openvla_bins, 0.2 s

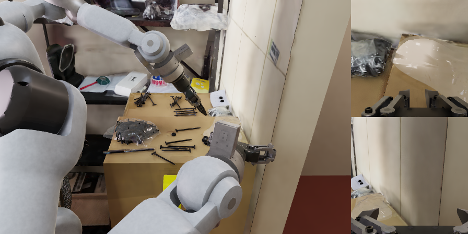R 176 49 730, 44 -21 87, 89 24 -39, 102. L 100 -19 1063, 57 64 51, 22 48 -85, 21. Camera 595, 1 -87 -49

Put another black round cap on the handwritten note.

128 128 128 128 128 128 255 123 138 107 127 132 134 53
